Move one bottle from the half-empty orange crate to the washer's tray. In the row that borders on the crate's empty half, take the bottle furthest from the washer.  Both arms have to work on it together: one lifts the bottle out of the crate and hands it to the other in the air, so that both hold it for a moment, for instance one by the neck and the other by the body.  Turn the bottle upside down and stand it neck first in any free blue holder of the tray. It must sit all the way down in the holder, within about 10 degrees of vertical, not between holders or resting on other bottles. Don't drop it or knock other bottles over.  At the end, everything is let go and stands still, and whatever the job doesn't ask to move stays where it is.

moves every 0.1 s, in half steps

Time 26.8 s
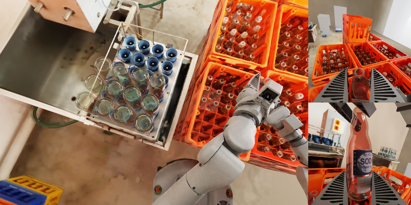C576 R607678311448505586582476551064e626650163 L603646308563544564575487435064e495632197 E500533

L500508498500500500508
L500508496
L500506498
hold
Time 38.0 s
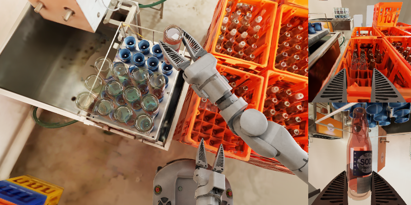C576 R512618335441499581419500441064e620622201 L559683254527545585595499470068e506644102 E500533

R492540492
R492540492
R492538492
R492534492
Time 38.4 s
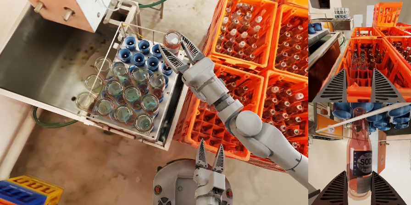C576 R513623335441499581419500441064e618624200 L559683254527545585595499470068e506644102 E500533

R492526492
R492524492
R492526492
R490528493
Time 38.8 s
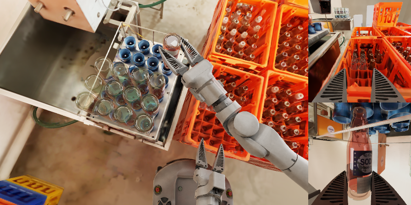C576 R513627335441499581419500441064e617625199 L559683254527545585595499470068e506644102 E500533

R490526493
R492524492
R492522492
R494522492
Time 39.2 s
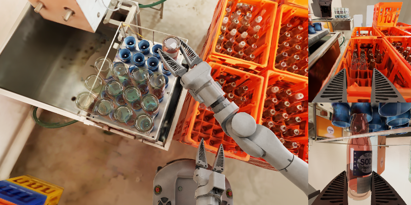C576 R512629335441499581419499441064e616626198 L559683254527545585595499470068e506644102 E500533

R494522494
R494520494
R494518494
R496518494
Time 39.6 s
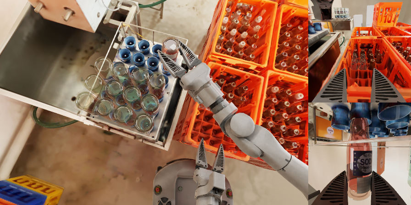C576 R512631334441499581419499441064e615626198 L559683254527545585595499470068e506644102 E500533

R496518496
R496516496
R496514494
R494514494
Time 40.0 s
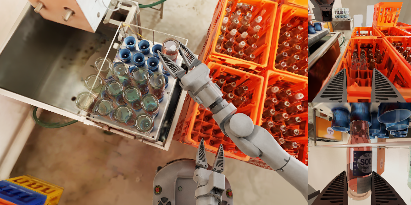C576 R512632334441499580420499441064e615626198 L559683254527545585595499470068e507644102 E500533

R494516494
R494516494
R496514494
R494514494
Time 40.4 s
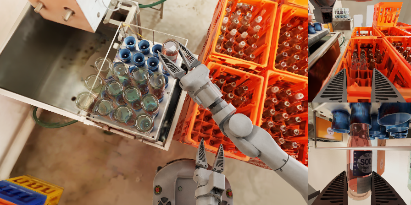C576 R512634335441499581419499441064e614627197 L559683254527545585595499470068e507644102 E500533

R494514494
R494514494
R494514494
R496514494
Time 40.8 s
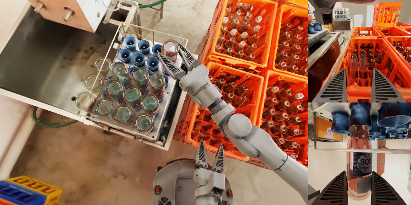C576 R512634335441499581419499441064e614627197 L559683254527545585595499470068e507644102 E500533

R496514494
R496512494
R496512494
R496510496
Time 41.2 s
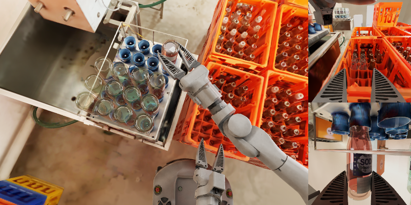C576 R512635334441499580420499441064e614627197 L559683254527545585595499470068e507644102 E500533

R496510496
R496508496
R496504496
R498502498
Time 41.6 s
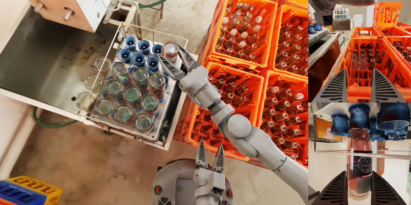C576 R512636334441500580420499441064e613627197 L559683254527545585595499470068e507644102 E500533

hold
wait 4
R498500498500500500527
R498500498500500500527
R505496490500500500525
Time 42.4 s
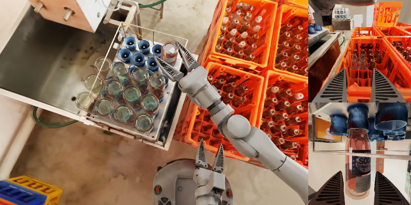C576 R511635333440499580420499440086e614627197 L559683254527545585595499470068e507644102 E500533

R515494483500500500505
R525498481
R527500483
R527498483
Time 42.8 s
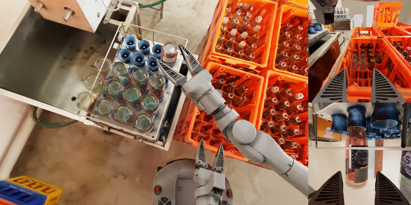C576 R514633329440499580420500440088e621629195 L559683254527545585595499470068e507644102 E500533

R525498481
R525500481
R523502485
R521496489
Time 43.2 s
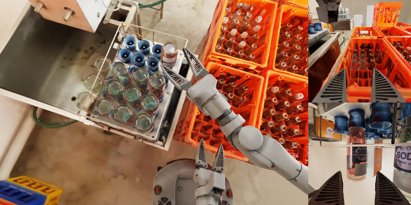C576 R517632324440499580420500440088e627630194 L559683254527545585595499470068e507644102 E500533

R521488489
R521482489
R524478491
R522478491
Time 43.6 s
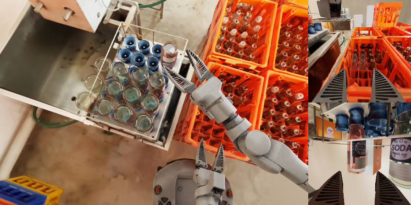C576 R519628321439499580420500439088e633630193 L559683254527545585595499470068e507644102 E500533

R522480491
R522478491
R522480493
R516490499
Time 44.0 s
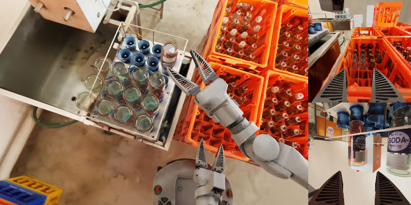C576 R521625318439499580420500439088e637629193 L559683254527545585595499470068e507644102 E500533

R510496505
R508500508
R508498506
R508498506
R508498508
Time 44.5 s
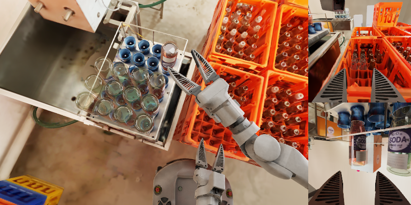C576 R522624318440499580420500440088e637629193 L559683254527545585595499470068e507644102 E500533

R504500506
R504500504
hold
hold
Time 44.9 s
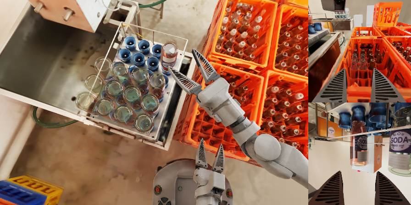C576 R522625319440500580420499440088e637629193 L559683254527545585595499470068e507644102 E500533

hold
hold
hold
hold
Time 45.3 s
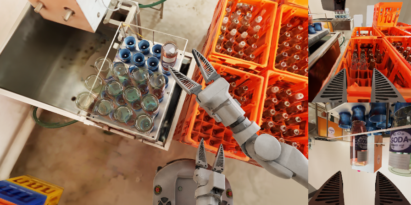C576 R522624319440500580420499440088e637629193 L559683254527545585595499470068e507644102 E500533

hold
hold
hold
hold
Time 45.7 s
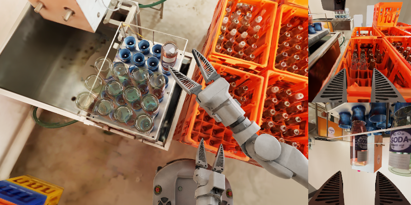C576 R522624319440500580420499440088e637629193 L559683254527545585595499470068e507644102 E500533

hold
hold
hold
hold
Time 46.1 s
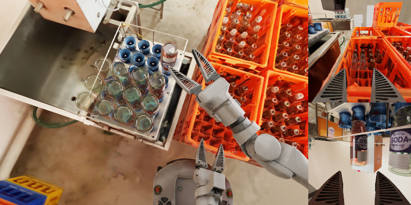C576 R522624319440500580420499440088e637629193 L559683254527545585595499470068e507644102 E500533

done
